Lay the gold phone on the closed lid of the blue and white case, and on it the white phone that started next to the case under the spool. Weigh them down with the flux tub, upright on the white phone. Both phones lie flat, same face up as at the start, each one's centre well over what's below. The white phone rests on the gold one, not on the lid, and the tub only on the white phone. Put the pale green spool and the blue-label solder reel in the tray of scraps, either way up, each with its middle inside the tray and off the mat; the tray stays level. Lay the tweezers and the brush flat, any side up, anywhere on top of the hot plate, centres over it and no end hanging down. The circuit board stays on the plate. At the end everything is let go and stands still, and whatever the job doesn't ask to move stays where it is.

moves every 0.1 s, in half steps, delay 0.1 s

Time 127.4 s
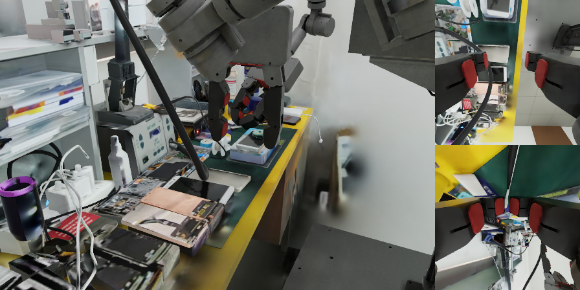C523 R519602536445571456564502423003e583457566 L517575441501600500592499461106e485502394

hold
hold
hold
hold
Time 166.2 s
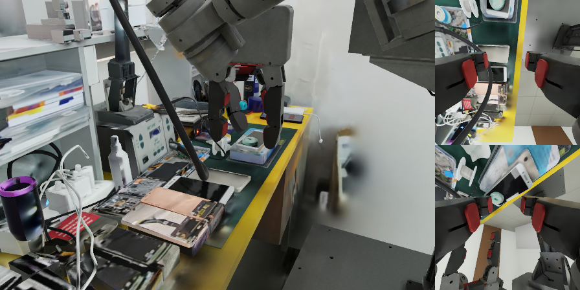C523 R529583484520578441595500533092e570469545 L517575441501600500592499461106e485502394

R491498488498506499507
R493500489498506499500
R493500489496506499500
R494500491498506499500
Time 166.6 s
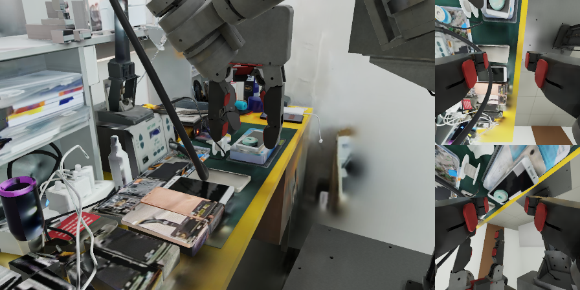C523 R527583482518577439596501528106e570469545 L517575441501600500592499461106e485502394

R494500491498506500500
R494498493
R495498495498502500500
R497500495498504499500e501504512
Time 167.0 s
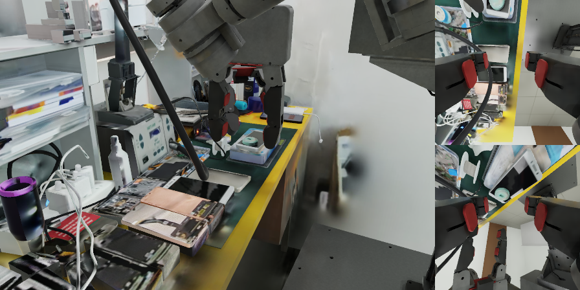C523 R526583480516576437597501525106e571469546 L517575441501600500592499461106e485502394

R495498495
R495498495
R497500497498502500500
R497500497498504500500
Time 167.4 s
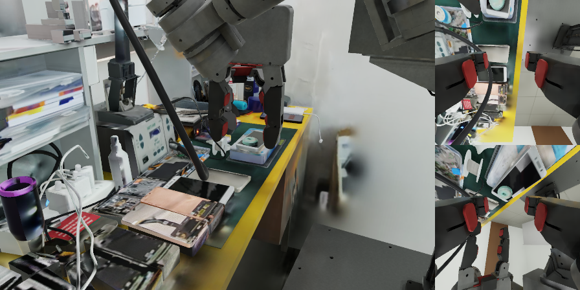C523 R525582479514575435597501523106e571469548 L517575441501600500592499461106e485502394

R497500495
R497500497500502498500
R497500497
R497500495498502500500
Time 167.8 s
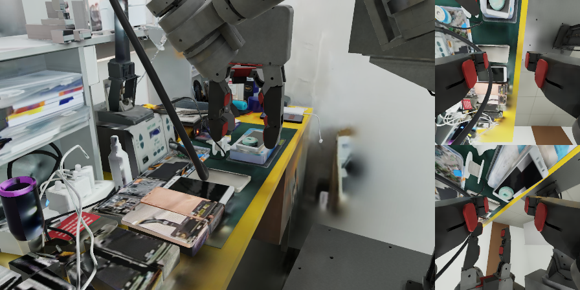C523 R524583479513575435598501521106e571469548 L517575441501600500592499461106e485502394

R499500494e502496510
R497498497500502500500
R497498497500504498500
R497500497
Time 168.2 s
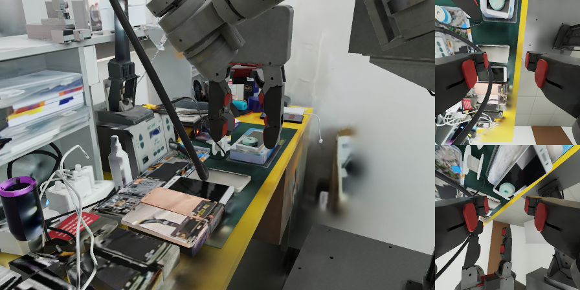C523 R524582476513574434598501520106e571469549 L517575441501600500592499461106e485502394

R497500497498502500500
hold
hold
hold
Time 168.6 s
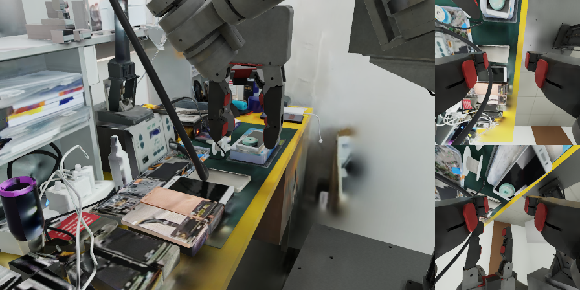C523 R524583476512573433598500518106e571469549 L517575441501600500592499461106e485502394

hold
R499512496500500500460
R499524494500500500460
R499518494500500500495
R499518496
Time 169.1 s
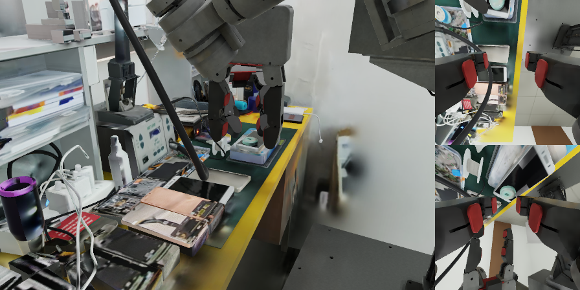C523 R523585476512573433598500518062e571471549 L517575441501600500592499461106e485502394

R499524494500500500505
R499518496
R501510498
R500508500
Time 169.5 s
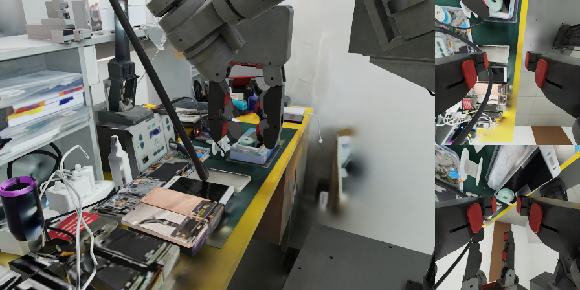C523 R522588475512573433599500517061e570474549 L517575441501600500592499461106e485502394

R500506500500500500480
R500506500500500502481
R500508500502500501488
R498508500500500502480
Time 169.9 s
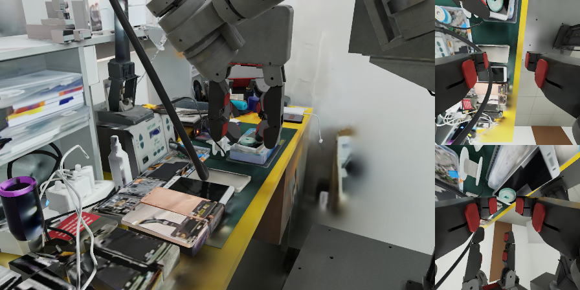C523 R522589474511573432599501517036e570474549 L517575441501600500592499461106e485502394

R506514499502498500479
R503508497500498500490
R502508500
R500508500
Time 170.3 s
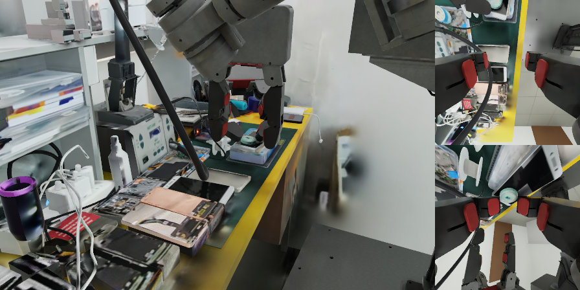C523 R522590474511573432599501517013e570474549 L517575441501600500592499461106e485502394

R500506500
R500506502
R500494502
R500480502
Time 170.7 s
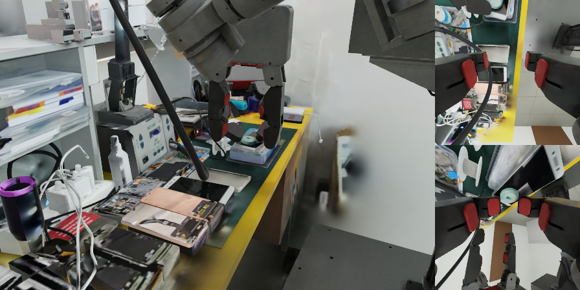C523 R522590474511573432599501517010e570475549 L517575441501600500592499461106e485502394

R501458504
R500440500
R498462500
R498490500e502496510
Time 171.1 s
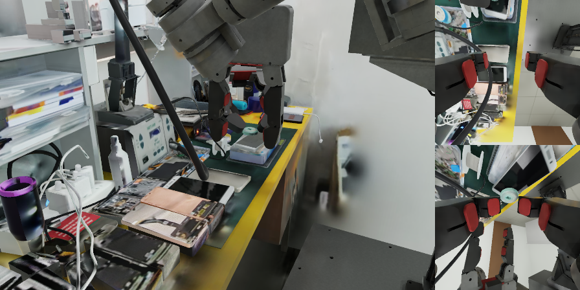C523 R522583474511574433598501518010e571469548 L517575441501600500592499461106e485502394

Re500502510
hold
hold
hold
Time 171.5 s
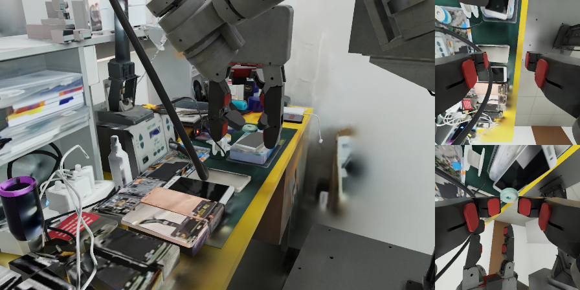C523 R522582474511573433598501518010e571468550 L517575441501600500592499461106e485502394

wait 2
R491500504500510500497
R480500511502522500497
R474500512500522498497
R468500514500518500497
R474502510500518500497
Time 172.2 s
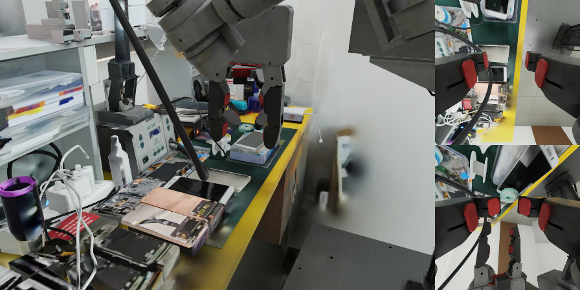C523 R519582476503574432600500505010e574463553 L517575441501600500592499461106e485502394

R474500510500518500497
R478498510500514500497
R480500509500512500497
R476502510500512500497
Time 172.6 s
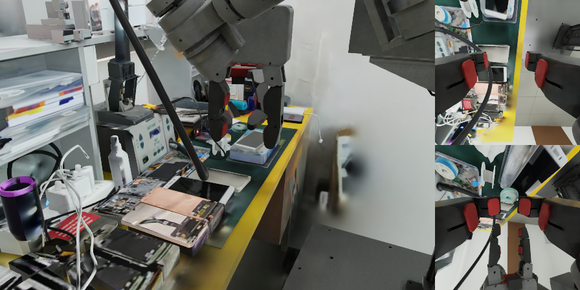C523 R514583478496574433600500494010e575461555 L517575441501600500592499461106e485502394

R474502512500512500497
R474502512500512500497
R474502510498514500497
R474502510499514502497
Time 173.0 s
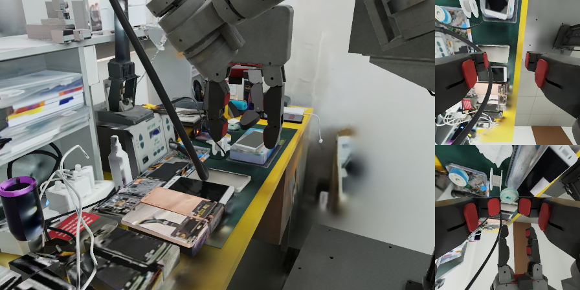C523 R509583481490573433599500485011e576460557 L517575441501600500592499461106e485502394

R485502508500508502497
R483502506500506500497
R477502506500510500497
R473504509500514500497
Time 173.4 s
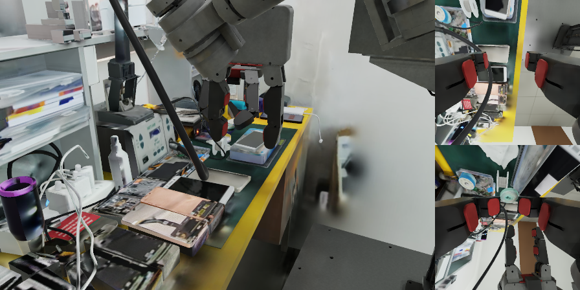C523 R504584482484573434597501477011e577460558 L517575441501600500592499461106e485502394

R471504509500514500497
R473502509500512500497
R473502509500512500497
R483502504500508500497
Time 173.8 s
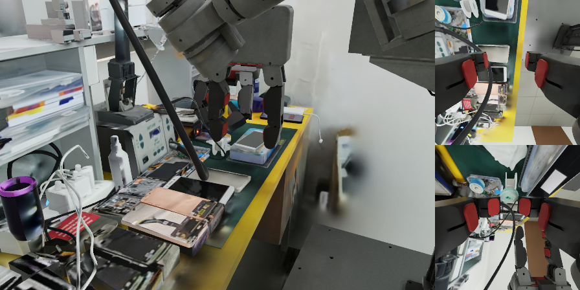C523 R499585484478573436595501468011e577460559 L517575441501600500592499461106e485502394

R482504502500508500497
R478508501498512500497
R474510502498512500497
R473508500500512500497
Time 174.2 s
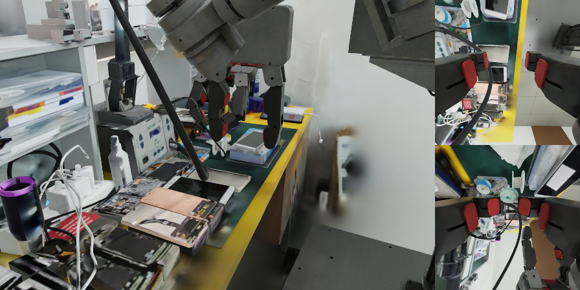C523 R494585484473573437592501461011e577460559 L517575441501600500592499461106e485502394

R473510500500512500497
R477514497500510500497
R480518494500508500497
R484520492500508500497
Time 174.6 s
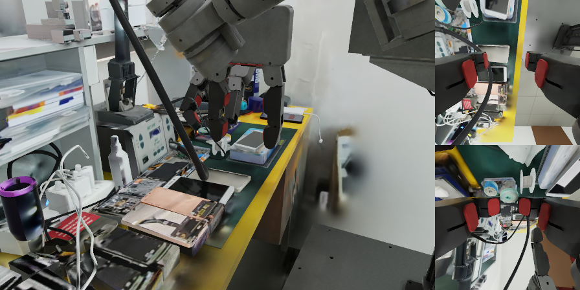C523 R488588485467573439588501453011e576461559 L517575441501600500592499461106e485502394

R484516492500506500497
R488520493
R494524491
R496524493
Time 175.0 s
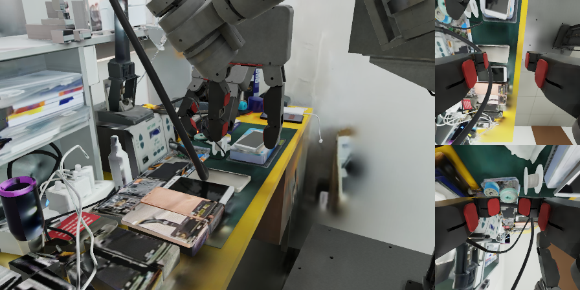C523 R486592483465572440587500450011e575465558 L517575441501600500592499461106e485502394

R497510497500500500540
R498496499500500502540
R500492500500500502530
R502494501500498500507
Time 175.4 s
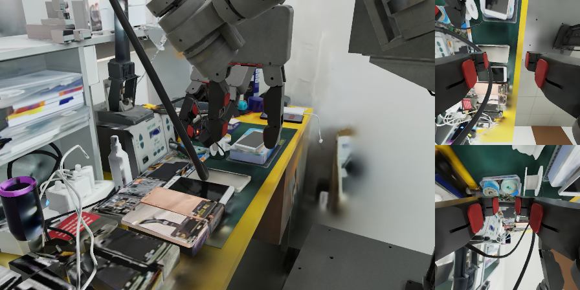C523 R485593482465572440587501450050e574466557 L517575441501600500592499461106e485502394

R504486507
R507478511
R509472519
R512470526
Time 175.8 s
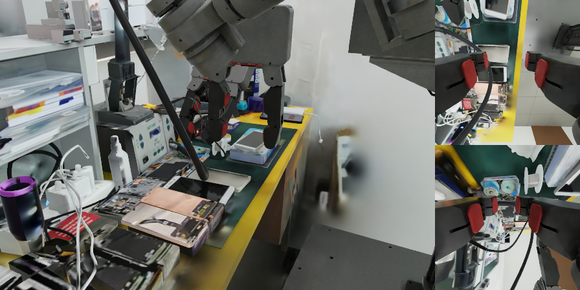C523 R486590484465572440587501451056e575464558 L517575441501600500592499461106e485502394

R514470532500502500540
R516472533500500500540
R509484520500500502523
R504494507500500502514
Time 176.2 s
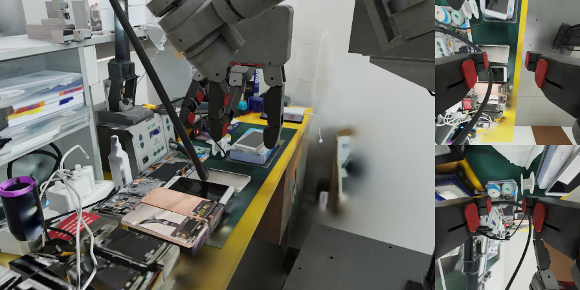C523 R489585490465572440587501450097e579458562 L517575441501600500592499461106e485502394

R501496504
R501496504
R503498503
R503498503
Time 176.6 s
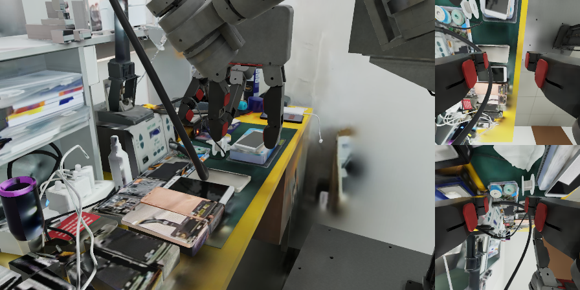C523 R489584491465572440587501450106e580457563 L517575441501600500592499461106e485502394

R503498503
R501498504
R501498504
R503496503
